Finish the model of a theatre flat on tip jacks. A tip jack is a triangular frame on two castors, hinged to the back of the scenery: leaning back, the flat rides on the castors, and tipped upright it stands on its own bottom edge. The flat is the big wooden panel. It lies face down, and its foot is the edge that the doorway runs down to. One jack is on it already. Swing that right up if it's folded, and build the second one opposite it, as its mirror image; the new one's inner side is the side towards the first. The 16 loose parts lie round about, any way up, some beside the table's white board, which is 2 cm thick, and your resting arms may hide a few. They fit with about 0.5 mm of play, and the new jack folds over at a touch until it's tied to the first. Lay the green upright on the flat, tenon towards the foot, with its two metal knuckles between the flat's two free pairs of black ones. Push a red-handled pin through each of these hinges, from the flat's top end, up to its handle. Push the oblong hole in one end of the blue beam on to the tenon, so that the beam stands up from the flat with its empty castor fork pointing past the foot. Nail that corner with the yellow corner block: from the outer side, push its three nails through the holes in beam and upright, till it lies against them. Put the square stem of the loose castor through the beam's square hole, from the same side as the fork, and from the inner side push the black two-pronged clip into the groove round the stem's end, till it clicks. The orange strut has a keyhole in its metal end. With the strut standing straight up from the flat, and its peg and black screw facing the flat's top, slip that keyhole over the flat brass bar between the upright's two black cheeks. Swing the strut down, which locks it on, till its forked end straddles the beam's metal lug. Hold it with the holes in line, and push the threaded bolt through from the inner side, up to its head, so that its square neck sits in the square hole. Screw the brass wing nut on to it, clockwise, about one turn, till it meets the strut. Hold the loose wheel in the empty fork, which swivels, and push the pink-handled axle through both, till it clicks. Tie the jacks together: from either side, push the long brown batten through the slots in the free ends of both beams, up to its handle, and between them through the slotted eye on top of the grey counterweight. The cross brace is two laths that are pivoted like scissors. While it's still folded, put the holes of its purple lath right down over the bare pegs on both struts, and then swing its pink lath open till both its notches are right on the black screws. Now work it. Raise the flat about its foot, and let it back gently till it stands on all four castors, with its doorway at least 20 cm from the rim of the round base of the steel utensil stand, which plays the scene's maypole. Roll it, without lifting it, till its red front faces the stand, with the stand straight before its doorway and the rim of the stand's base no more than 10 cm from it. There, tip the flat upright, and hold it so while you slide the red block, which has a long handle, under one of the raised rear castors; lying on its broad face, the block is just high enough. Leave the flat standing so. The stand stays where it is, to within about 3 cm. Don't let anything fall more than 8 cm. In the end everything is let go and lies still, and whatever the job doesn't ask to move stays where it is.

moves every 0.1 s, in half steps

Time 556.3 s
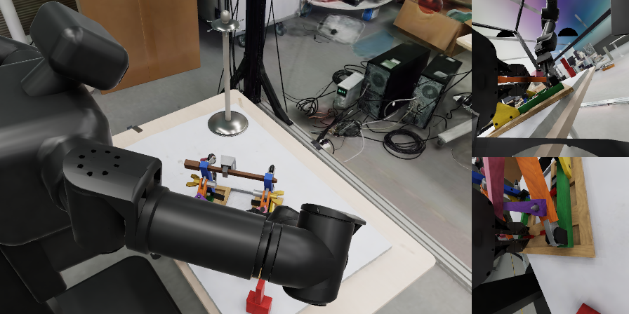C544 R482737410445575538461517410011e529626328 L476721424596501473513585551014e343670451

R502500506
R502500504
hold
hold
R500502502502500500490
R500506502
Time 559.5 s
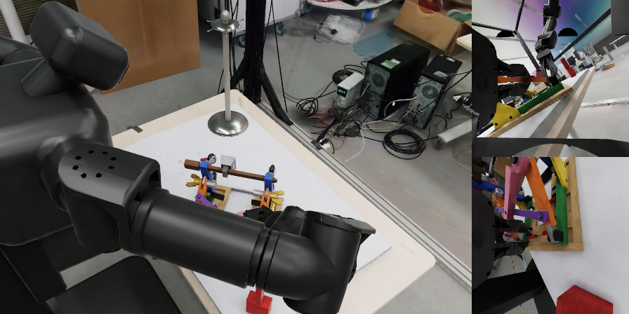C544 R488730405445575538461518409020e529621320 L476721424596501473513585551014e343670451

R529460482
R529460482502502500500
R532452473500502502500
R542446473502506500500
R525466486
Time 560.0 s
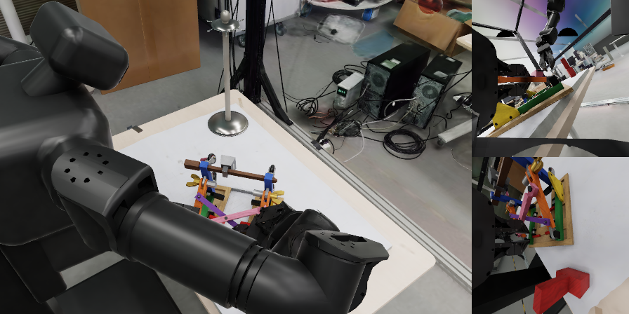C544 R496719399446575540459518411020e524615307 L476721424596501473513585551014e343670451

R518472475502512502500
R516468453500522504500
R522468452500524504500
R516468453500528504500
R518470444500534504500
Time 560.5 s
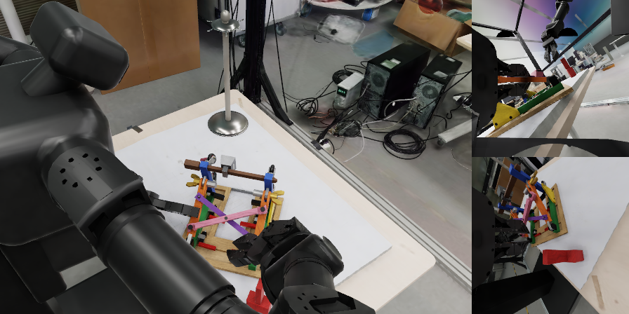C544 R500712389452574548444517419020e514615290 L476721424596501473513585551014e343670451

R511478459502524504500
R511480465502526504506 L500492502496502500490
R513476457500534504506 L502486506492502503490
R517476459502540504510 L505476516488500503490
R516478467502540504508 L507468519484500503490
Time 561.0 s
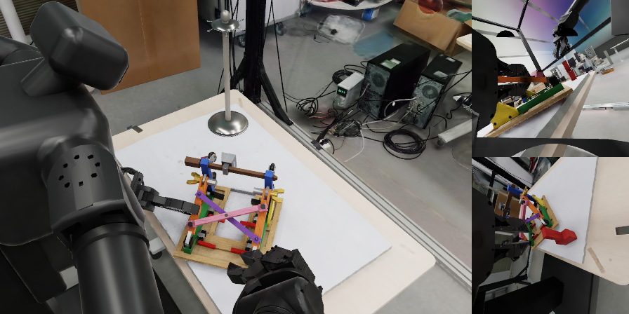C544 R503707376466571561420513441028e488619271 L476719425596501472512589544014e342668454

R512486471500540504511e425484466 L508462527480498504490
R510488475500540504508e434476475 L509456533476498506490
R504492472498538506511 L511454539473500508490
R506492475500538506508 L513452543473500508490
R506490477500538504511 L514454549471500508490
